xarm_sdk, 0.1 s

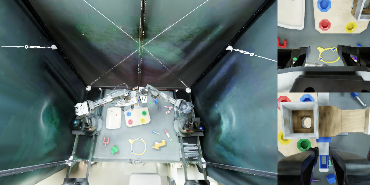R 206 -15 224, -5 24 -97, 98 18 -1, 15. L 83 92 274, -25 -5 -97, 21 -98 -1, 53. Camera -218 19 1240, 44 -2 -90, 1 -100 2
right.set_servo_cartesian([205.7, -15.1, 223.8, -179.7, -14.0, 100.5])
right.set_gripper_position(213)
left.set_servo_cartesian([82.5, 91.8, 274.1, -179.5, 14.7, 12.2])
left.set_gripper_position(727)

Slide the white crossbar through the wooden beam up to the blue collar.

right.set_servo_cartesian([206.8, -15.2, 225.5, -180.1, -14.2, 100.6])
right.set_gripper_position(387)
left.set_servo_cartesian([82.5, 92.0, 274.3, -179.6, 14.7, 12.2])
left.set_gripper_position(735)
